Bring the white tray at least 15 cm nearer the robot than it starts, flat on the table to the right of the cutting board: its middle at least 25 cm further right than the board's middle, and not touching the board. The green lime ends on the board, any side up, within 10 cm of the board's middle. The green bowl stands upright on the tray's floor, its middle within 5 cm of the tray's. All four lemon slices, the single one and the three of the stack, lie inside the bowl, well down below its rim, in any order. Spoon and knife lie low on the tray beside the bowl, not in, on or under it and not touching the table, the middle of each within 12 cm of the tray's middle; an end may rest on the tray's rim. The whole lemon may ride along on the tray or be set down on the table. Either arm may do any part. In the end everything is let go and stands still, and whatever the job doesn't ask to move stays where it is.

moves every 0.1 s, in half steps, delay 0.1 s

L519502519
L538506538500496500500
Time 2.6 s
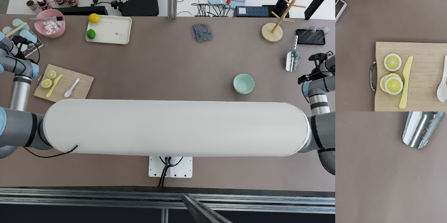C574 R710844392494600502598506519087 L308830410504600498596496472088

L574510572500482500492
L602514600500468500492
L626518625500444502486
L643520640498424502486
L651522647498408502488
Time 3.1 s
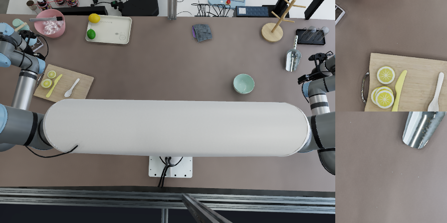C574 R710844392494600502598506519087 L319832421504600499599496484080

L657522651498396502489
L659522653498390502488
L659522653498388502489
L659524653498386502488
L659524653498386504489
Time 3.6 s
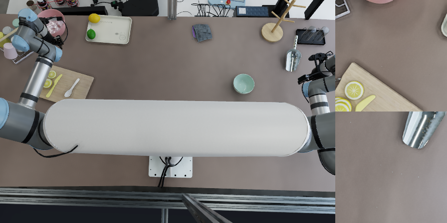C574 R710844392494600502598506519087 L342835444503600499593497536066

L661524653500386504488
L662522655500386504489
L662522655500386504488
L662522655498386502489
L661522653498394502489
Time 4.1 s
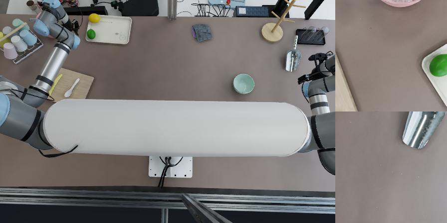C574 R710844392494600502598506519087 L365839467501600500557499583052

L661522653498404502489
L649520639500428502490
L638518628500448502490
L602512592500468500495
L568508560500482500500
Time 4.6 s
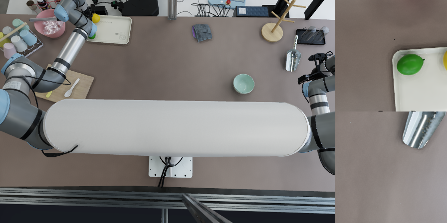C574 R710844392494600502598506519087 L388842489500600500515500599039

L540504534500492500500
L521502517
L510502507
L506502504
L504502502
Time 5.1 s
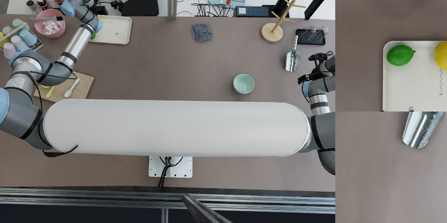C574 R710844392494600502598506519087 L394843494500600500509500600036

hold
hold
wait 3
L503528490
L507558480
L514610463
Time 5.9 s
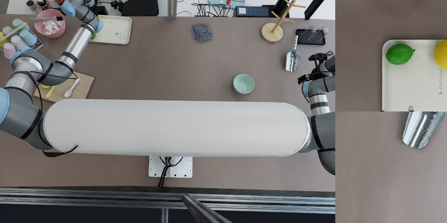C574 R710844392494600502598506519087 L395844494500600500509500600036

L517654451
L517684449
L515698453
L510676465
L505648476
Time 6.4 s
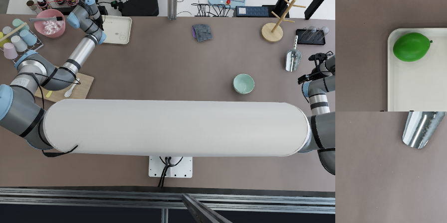C574 R710844392494600502598506519087 L398865489500600500510500600036

L503600486
L504560494
L502532496
L500516498
L500508500
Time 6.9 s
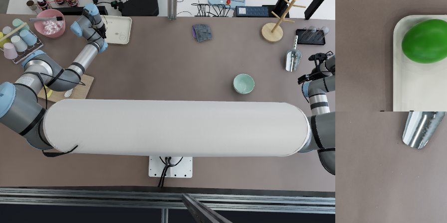C574 R710844392494600502598506519087 L398880486500600500509500600036

hold
hold
hold
hold
hold
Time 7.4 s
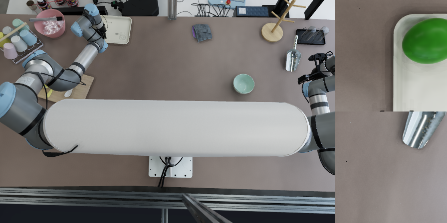C574 R710844392494600502598506519087 L398881486500600500509500600036

L500512500
L498526498500498500500
L498534498
L498536498
L500528500
L500518500
L500510500
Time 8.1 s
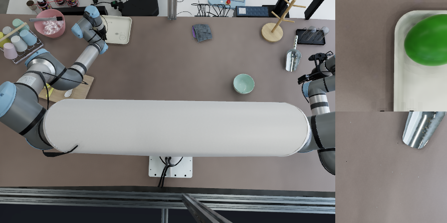C574 R710844392494600502598506519087 L398885486500600500508500600036

L500506500
hold
hold
hold
hold
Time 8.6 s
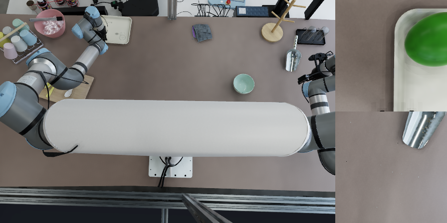C574 R710844392494600502598506519087 L398886486500600500508500600036

L500498500500500500464
L500496500500500500464
L500494500500500500464
L500494500
L498494498500500500480
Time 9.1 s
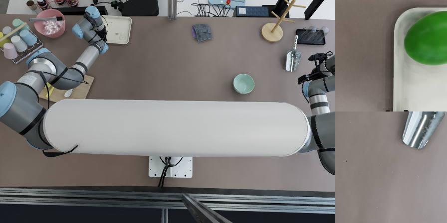C574 R710844392494600502598506519087 L398886486500600500508500600014

L494494498500500500493
L499488488500500500493
L503482480500500500493
L513482457
L522484437
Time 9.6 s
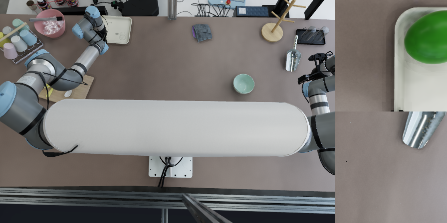C574 R710844392494600502598506519087 L399885485500600500509500600008

L535490410
L545494389
L550496373
L554498365
L556498360
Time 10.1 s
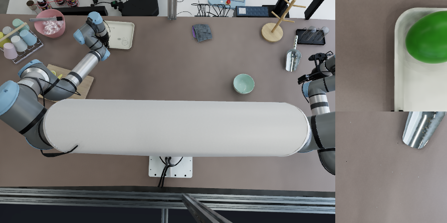C574 R710844392494600502598506519087 L405883472500600500509500600007

L558498358
L558498358
L557498356
L557498356
L557500356
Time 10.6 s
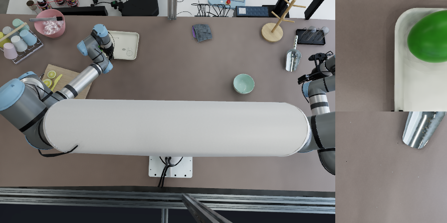C574 R710844392494600502598506519087 L414883452500600500509500600007

L558500358
L558500358
L558498358
L558498358
L558498358
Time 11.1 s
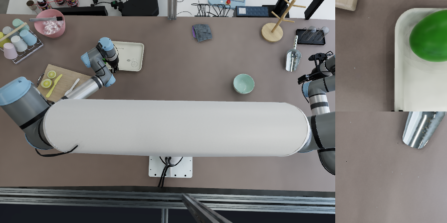C574 R710844392494600502598506519087 L423883431500600500509500600007

L558498358
L558498358
L558498358
L558498358
L558498358
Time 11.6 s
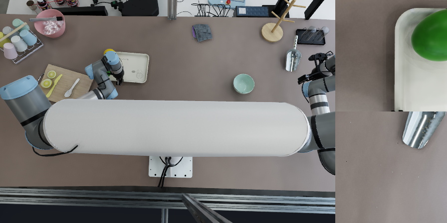C574 R710844392494600502598506519087 L432883409500600500509500600007

L558498360
L558498362
L552500373
L547500385
L537504408
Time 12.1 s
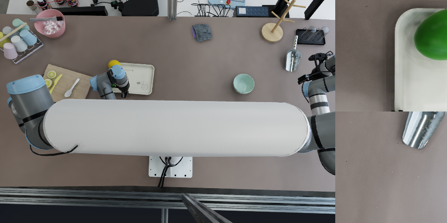C574 R710844392494600502598506519087 L441883389500600500509500600007

L528508426
L517508451
L510506469
L505502484
L502500492
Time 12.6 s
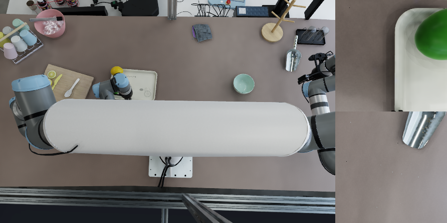C574 R710844392494600502598506519087 L445884379500600500509500600006

hold
hold
hold
hold
hold
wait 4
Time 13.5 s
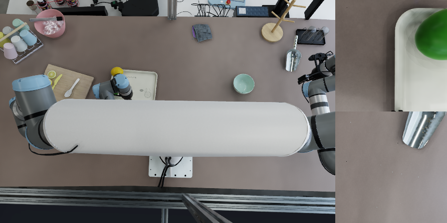C574 R710844392494600502598506519087 L446884378500600500509500600006

hold
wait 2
L500502500500500500524
L500500498500500500524
L500500498500500500524
L502498498500500500524
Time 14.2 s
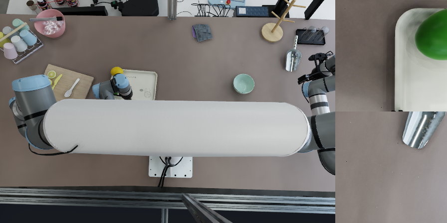C574 R710844392494600502598506519087 L445884378500600500509500600012

L500470498500500500512
L500442498
L482406501
L462382504
L412396509500510500500
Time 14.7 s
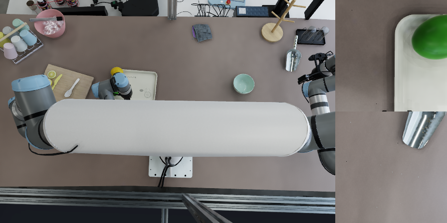C574 R710844392494600502598506519087 L445879378500600500509500600030

L370416512500520500500
L331446514500544500500
L303470516500564500500
L289484519500584498500
L279494519500598498500
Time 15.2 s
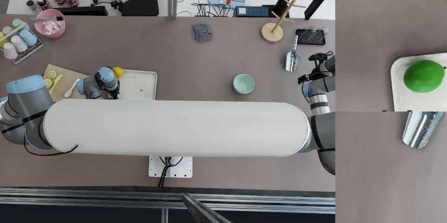C574 R710844392494600502598506519087 L425868380500600500524500597030

L275498520500608498505
L271502520500612500505
L269502518500614500506
L269502518500616500506
L269502518500616500500
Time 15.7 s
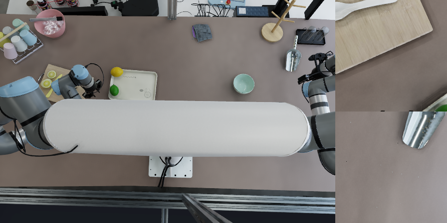C574 R710844392494600502598506519087 L392868384500600500571500570035

L269504518500616500500
L269504518500616500500
L269504518500616500500
L269510518500614500500
L271516518500614500500
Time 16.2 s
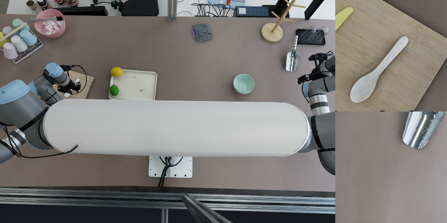C574 R710844392494600502598506519087 L357868387500600500599500517036

L275528516500600500500
L279538515500586500500
L308542514500560500500
L336544512500540500500
L388532509500524500500
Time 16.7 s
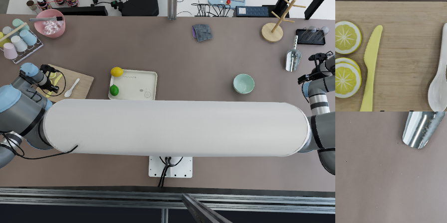C574 R710844392494600502598506519087 L324873390500600500595500469036

L430522506500512500500
L462512504500506500500
L482506503
L494502502
hold
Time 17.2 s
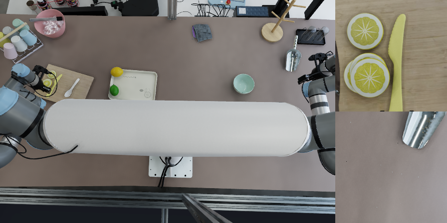C574 R710844392494600502598506519087 L313876391500600500592500462036

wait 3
L502516500
L502534502
L500544500
L500548500
L500542500
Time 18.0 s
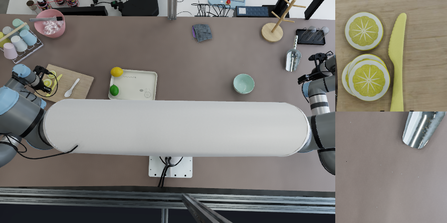C574 R710844392494600502598506519087 L313879391500600500592500461036

L500534500
L500524500
L500514500
L500508500
L500504498
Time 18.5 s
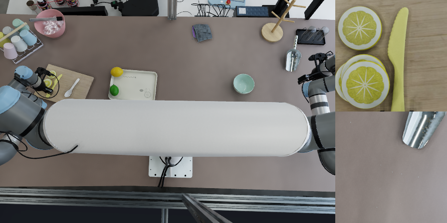C574 R710844392494600502598506519087 L313884391500600500592500461036

hold
hold
L500502498
L500502498
L498502498
hold
hold
hold
L500502500
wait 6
L500502502
hold
hold
hold
hold
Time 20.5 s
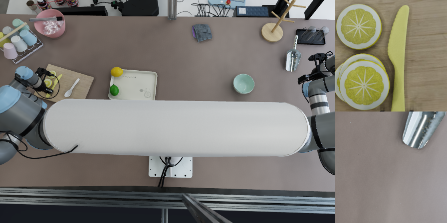C574 R710844392494600502598506519087 L313885391500600500592500461036

hold
L500502500
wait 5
L500502500
hold
hold
hold
hold
L500500500
hold
L498490498
L498480494
L498472492
L498474492
L498480494
L498488496
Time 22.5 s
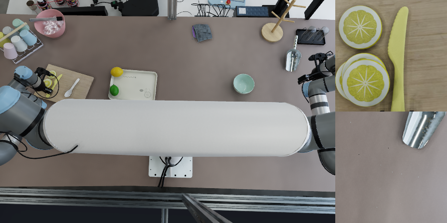C574 R710844392494600502598506519087 L313883391500600500592500461036

L498492498
L498496498
L500496498
hold
hold
